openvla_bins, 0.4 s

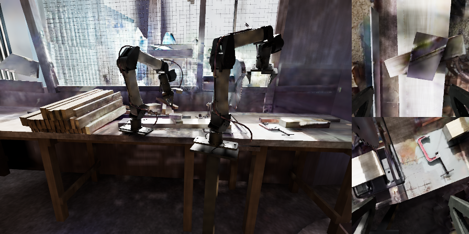R 448 -189 892, 19 74 64, 91 11 -40, 90. L -31 -92 1120, 28 92 28, -1 30 -95, 90. Camera 356, 0 -96 -27

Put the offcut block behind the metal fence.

128 128 128 128 128 128 255 136 139 125 126 146 136 255
